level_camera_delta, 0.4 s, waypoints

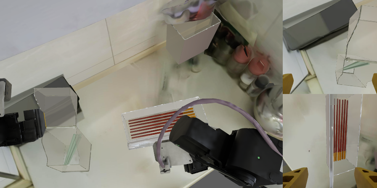R 108 599 142, -24 91 35, -19 -40 90, 57. L -288 505 163, -8 89 45, 99 1 15, 94. Camera 806, 0 91 43, 100 0 0

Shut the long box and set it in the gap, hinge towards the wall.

R488557524501498502473
